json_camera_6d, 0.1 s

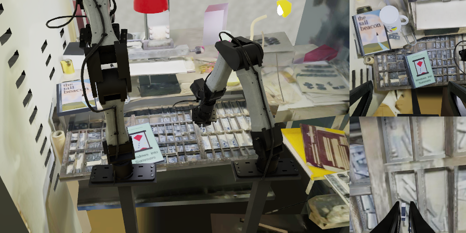R 118 36 1356, -8 52 85, 100 4 7, 14. L -222 -220 1010, -3 40 91, 100 -3 4, 98. Camera 756, 0 -79 -61
{"right": {"position": [0.118, 0.036, 1.356], "rotation": [0.000, -0.853, 0.523, 0.997, 0.040, 0.065], "gripper": 0.014}, "left": {"position": [-0.222, -0.220, 1.010], "rotation": [-0.041, -0.915, 0.402, 0.999, -0.027, 0.041], "gripper": 0.098}}

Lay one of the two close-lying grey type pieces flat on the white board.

{"right": {"position": [0.123, 0.050, 1.357], "rotation": [-0.006, -0.834, 0.552, 0.998, 0.026, 0.051], "gripper": 0.000}, "left": {"position": [-0.222, -0.220, 1.010], "rotation": [-0.041, -0.915, 0.402, 0.999, -0.027, 0.041], "gripper": 0.098}}
